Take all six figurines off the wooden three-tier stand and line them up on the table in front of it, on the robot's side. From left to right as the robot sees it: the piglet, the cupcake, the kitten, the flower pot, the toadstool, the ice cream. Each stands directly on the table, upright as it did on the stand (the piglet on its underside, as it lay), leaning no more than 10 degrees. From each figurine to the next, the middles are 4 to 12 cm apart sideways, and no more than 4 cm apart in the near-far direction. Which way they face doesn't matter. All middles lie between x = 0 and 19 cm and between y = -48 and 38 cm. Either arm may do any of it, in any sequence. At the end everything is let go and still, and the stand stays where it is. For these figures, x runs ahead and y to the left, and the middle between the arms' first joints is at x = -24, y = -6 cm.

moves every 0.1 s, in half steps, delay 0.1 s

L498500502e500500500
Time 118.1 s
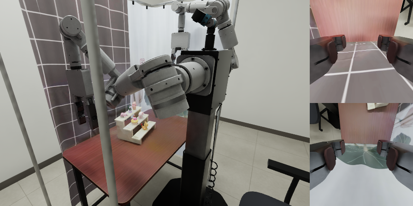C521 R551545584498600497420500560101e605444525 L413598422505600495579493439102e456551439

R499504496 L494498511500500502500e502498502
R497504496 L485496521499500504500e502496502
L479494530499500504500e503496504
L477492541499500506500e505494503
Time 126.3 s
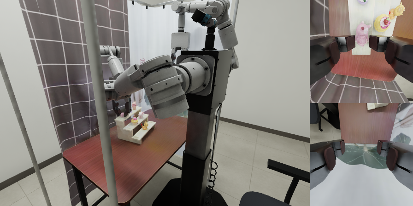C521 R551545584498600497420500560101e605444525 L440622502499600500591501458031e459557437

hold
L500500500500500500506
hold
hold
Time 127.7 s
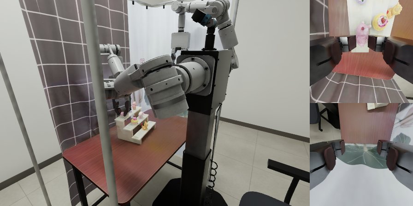C521 R551545584498600497420500560101e605444525 L443617499500600499591500459030e459556438

L562452475
L566452474
L569452475
L569452475
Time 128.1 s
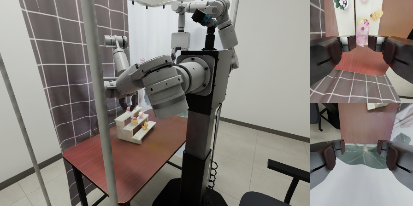C521 R551545584498600497420500560101e605444525 L457605493499600499591501459030e462555440

L555460480e505488505
L544468484e498486502
L521482490
L506496499
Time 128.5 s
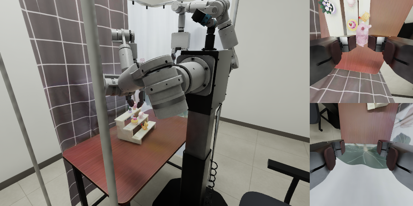C521 R551545584498600497420500560101e605444525 L467599489500600499591500459030e464553441

hold
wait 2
L500504500500504500500e498504498
L498514500500510500500e497512496
L498526500500520502500e499522492
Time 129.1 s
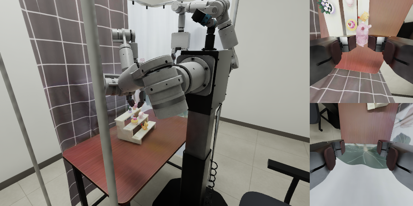C521 R551545584498600497420500560101e605444525 L467600490499600499589500455030e464555441

L500540502500530502500e498530490
L500552502498538502500e498538486
L504562499498546502500e499546482
L509570496498552502500e500552478
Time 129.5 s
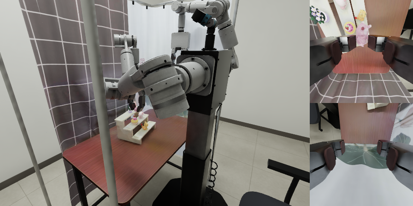C521 R551545584498600497420500560101e605444525 L467610491497600500572502431030e464562438

L515578493498556502500e502556475
L519580493498558502500e503558473
L526582487496562501500e507558472
L532582486496564501500e509556470
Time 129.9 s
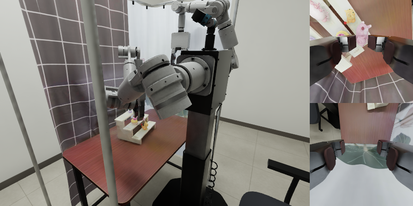C521 R551545584498600497420500560101e605444525 L471627489496600500533501406030e465573433

L538580483498562498500e508554468
L543576480498560498500e508552468
L545570480498556498500e511546470
L545562480497550496500e511540472
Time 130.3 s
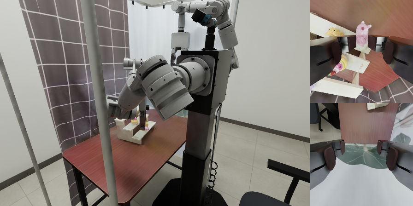C521 R551545584498600497420500560101e605444525 L480643486497600500486500401030e466584427

L541554478497544496500e510536476
L535542481499536496500e508528478
L528530487500526498500e507520484
L517518491500514500500e504512491
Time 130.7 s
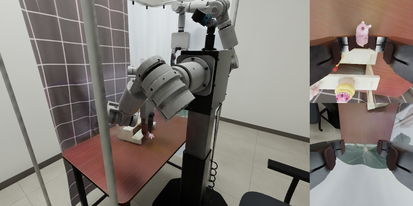C521 R551545584498600497420500560101e605444525 L488652483499600500459499409030e468590422

L505506495e502504498
hold
hold
hold
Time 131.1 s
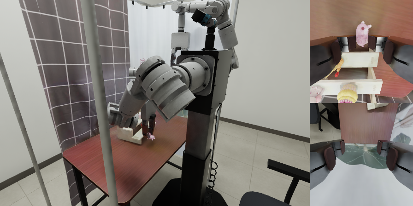C521 R551545584498600497420500560101e605444525 L489653482499600500457500410030e468591421

hold
L500510500
L500518500
L500518498
L500516500
L500514500e487496494
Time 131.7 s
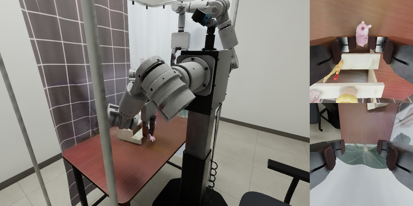C521 R551545584498600497420500560101e605444525 L489656483499600501457500410030e468593420

L500514498e483494495
L498512498
L500510500
L500510500
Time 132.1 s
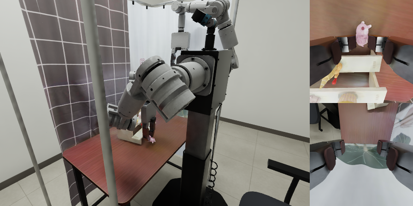C521 R551545584498600497420500560101e605444525 L489659483499600501456500410030e467593418

L500508500
L500508498
L500508498e487492498
L500506500e486490501
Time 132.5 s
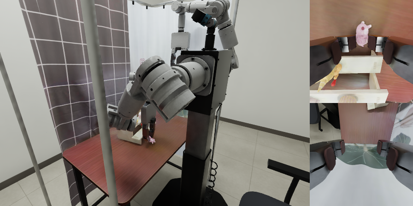C521 R551545584498600497420500560101e605444525 L490661482500600500456500410030e466593418

L496504501
L500504500
L500504500
L500506500
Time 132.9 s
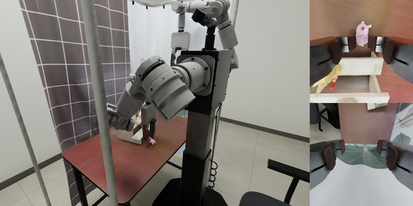C521 R551545584498600497420500560101e605444525 L489662483499600501456500410030e465593417

L500506498
L500504498
L500504500e490492502
L500506500e490492500
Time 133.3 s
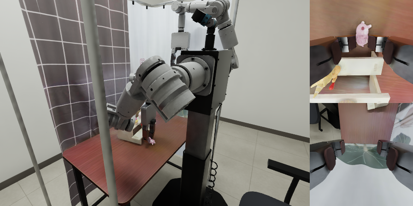C521 R551545584498600497420500560101e605444525 L490663482500600500456500410030e465593417

L498504498
L500504500
L500506500
hold
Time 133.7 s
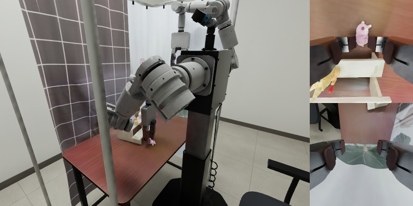C521 R551545584498600497420500560101e605444525 L489664483499600501456500410030e464592416

hold
hold
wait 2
L500500500498500500540
L500500500498500500540
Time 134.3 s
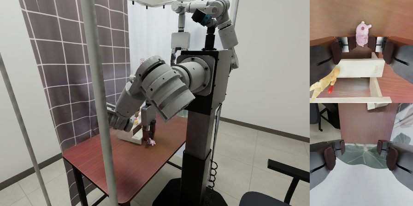C521 R551545584498600497420500560101e605444525 L489664482499600500456499410055e464592416

L500500500500500500510
hold
L500498500
hold
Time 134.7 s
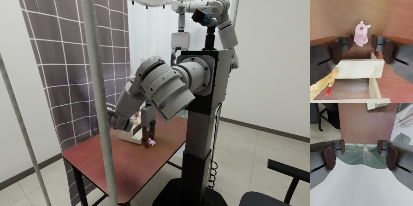C521 R551545584498600497420500560101e605444525 L489665482499600499456499410066e463592417

L500466500
L500432500e484464525
L492408512e480446538
L481396520
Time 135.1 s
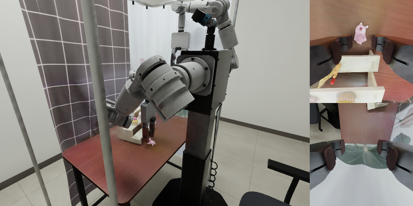C521 R551545584498600497420500560101e605444525 L488653482499600499456499410065e461585421

L466402535
L451412545502498500500
L439424554
L433434559500496500500
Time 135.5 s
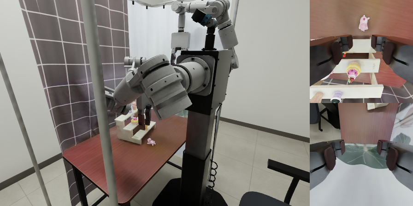C521 R551545584498600497420500560101e605444525 L478634491499600499457499410065e458570429

L431436559
L431436559
L440446551500496500500
L451454541
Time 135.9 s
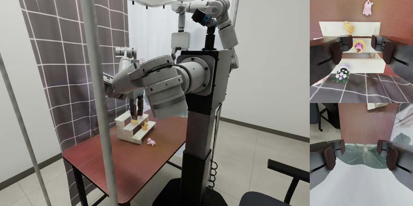C521 R551545584498600497420500560101e605444525 L464621503500600499459499409065e456555435

L475474521e511470516
L495490505e512498508
L504500501
hold
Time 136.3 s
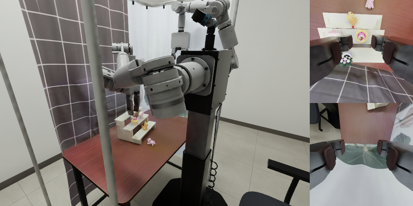C521 R551545584498600497420500560101e605444525 L460618506499600500460499408065e457549437

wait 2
L500512500500500500517
L502524500500500500517
L502528498500500500505
L500528498
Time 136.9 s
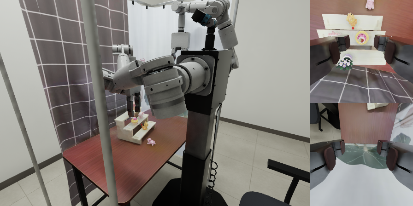C521 R551545584498600497420500560101e605444525 L462621506500600500459500409079e457552437

L500526498e510526500
L500524498e513526502
L502522502
L502518500
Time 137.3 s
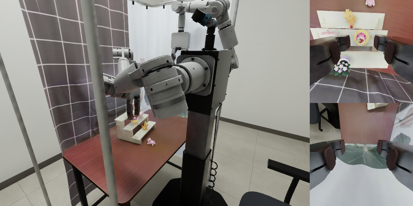C521 R551545584498600497420500560101e605444525 L461627505500600499460499408080e458557436

L502516500
L500516500
L500514498
L500512498
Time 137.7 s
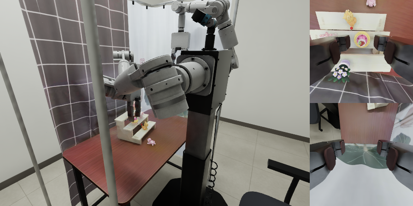C521 R551545584498600497420500560101e605444525 L462630506500600499460500408080e459559436

L500512500
L500510500
L500510500
L500510500e509512503
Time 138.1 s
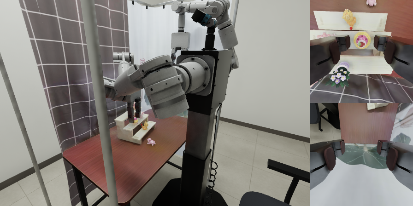C521 R551545584498600497420500560101e605444525 L462632506500600500460500408080e459561435

L500508500e509512503
L502508500
L502506500
L500504498
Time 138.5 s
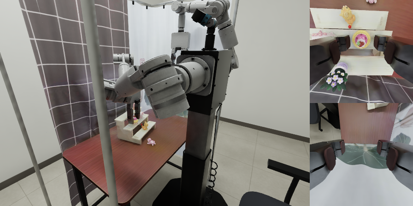C521 R551545584498600497420500560101e605444525 L461634505499600499460499408080e460562435

L500504500
L500506500
L500506498
L500504500
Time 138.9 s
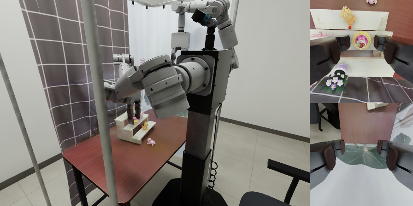C521 R551545584498600497420500560101e605444525 L461635505500600499460499408080e460563435

L500504500
L500506500
L500506500
L502504500
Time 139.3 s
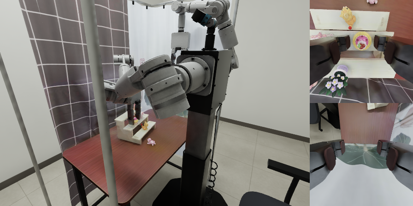C521 R551545584498600497420500560101e605444525 L462635506500600500460500408080e460563435

L502504500
L500504500
hold
hold
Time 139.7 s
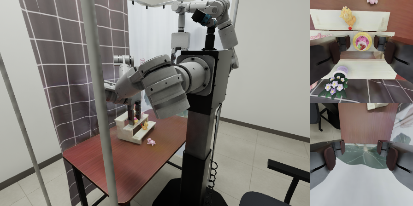C521 R551545584498600497420500560101e605444525 L462636506500600499460500408080e460564435

hold
hold
L500502500500500500476
L500502500500500500476
L500500500500500500505
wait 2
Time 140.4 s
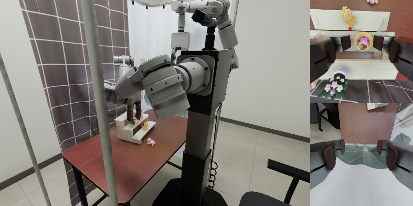C521 R551545584498600497420500560101e605444525 L462636506500600500460500408059e460564435

hold
L500500500500500500506
hold
hold
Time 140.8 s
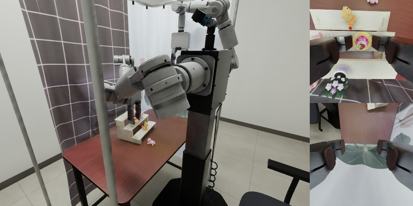C521 R551545584498600497420500560101e605444525 L462636506500600500460500409056e460564435

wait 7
L503482495
L506464491
L522454474
L537450459
